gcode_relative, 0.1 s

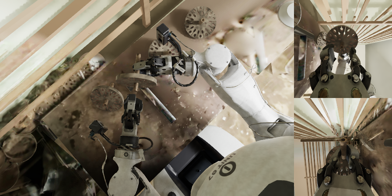R 462 -45 206, 65 76 -3, -2 -2 -100, 15. L 394 30 208, 69 -73 0, 1 0 100, 45. Camera 255 58 849, 17 -10 -98, -68 -73 -5

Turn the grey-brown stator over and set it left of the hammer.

T1 G91 G1 X0.0 Y0.0 Z0.0 A0.0 B0.0 C0.0 S0.0
T2 G91 G1 X0.0 Y0.0 Z0.0 A0.0 B0.0 C0.0 S45.6
